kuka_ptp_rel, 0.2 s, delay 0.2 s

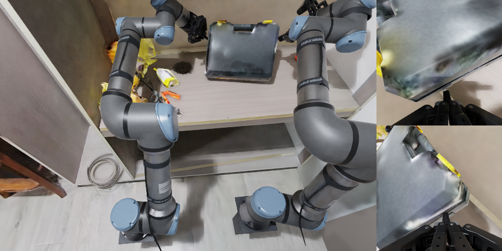R joints -107 -99 -71 -74 126 -62, 616 -436 181, 51 46 -73, 76 -63 13, 0. L joints -97 -119 -49 -77 53 128, 726 -115 140, 26 -64 -72, -48 57 -67, 0. Camera -184 24 708, 57 -2 -82, -7 -100 -3

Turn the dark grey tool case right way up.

R: PTP_REL {A1 0.13, A2 -0.87, A3 1.53, A4 -0.98, A5 0.11, A6 -1.08}
R: GRIP(0.5)
L: PTP_REL {A1 0.14, A2 0.21, A3 -0.36, A4 1.01, A5 -0.06, A6 -0.70}
L: GRIP(0.3)
